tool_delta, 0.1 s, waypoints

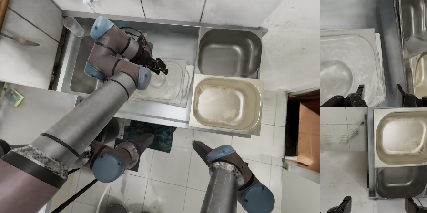R 430 334 76, 5 88 47, -99 -3 16, 88. L -42 598 239, 61 77 -21, 71 -64 -28, 57. Camera 752, -9 99 12, 100 9 0

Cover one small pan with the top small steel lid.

L489394450494505494501
